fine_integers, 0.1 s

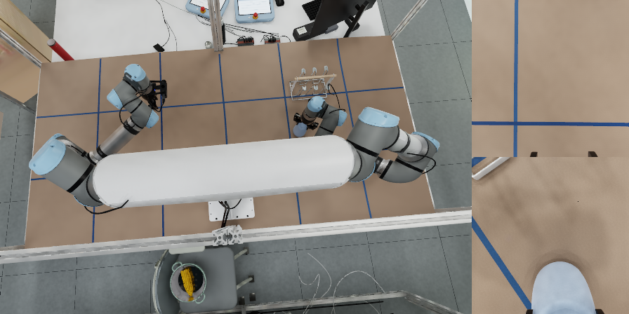R 360 -460 102, 0 0 -100, -57 -82 0, 62. L 490 346 303, 0 0 -100, -100 1 0, 50. Camera -160 -26 1645, 23 -2 -97, -9 -100 -1
36010,-45982,10232,29964,-9326,-34,6160,48953,34553,30291,22087,-22323,52,4990

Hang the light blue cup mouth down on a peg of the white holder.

36867,-46312,16916,30387,-7871,-27,2137,48949,34554,30295,22091,-22320,37,5021
